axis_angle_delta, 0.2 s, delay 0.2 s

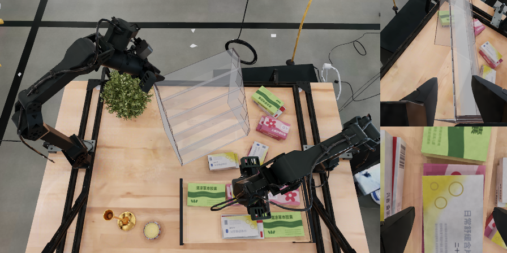R -142 -144 199, -3 25 -97, 99 13 0, 74. L 196 132 335, 15 -71 -69, -86 -44 27, 30. Camera -291 17 1058, 39 2 -92, 2 -100 -1

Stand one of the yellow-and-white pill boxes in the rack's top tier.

right position: 0.0 0.1 -1.4; rotation: 0.33 0.62 0.71 0.1; gripper: 6.7
left position: -0.1 -0.5 -1.2; gripper: 2.3
